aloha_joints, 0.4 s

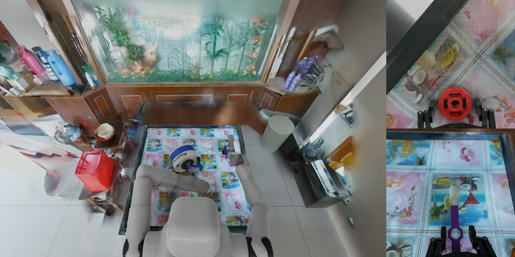R joints 46 22 -39 -55 54 41 -16, 682 -249 50, 71 4 -71, 5 -100 0, 38. L joints -93 4 122 -95 13 -46 -59, 254 24 16, -17 18 -97, 71 70 1, 67. Camera -72 14 1237, 64 0 -77, 2 -100 1
[-1.626, 0.078, 2.133, -1.650, 0.234, -0.804, -1.023, 0.95, 0.810, 0.392, -0.688, -0.960, 0.944, 0.714, -0.287, 0.54]

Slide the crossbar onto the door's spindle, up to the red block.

[-1.626, 0.078, 2.133, -1.650, 0.234, -0.804, -1.023, 0.97, 0.820, 0.379, -0.700, -0.930, 0.935, 0.696, -0.270, 0.38]
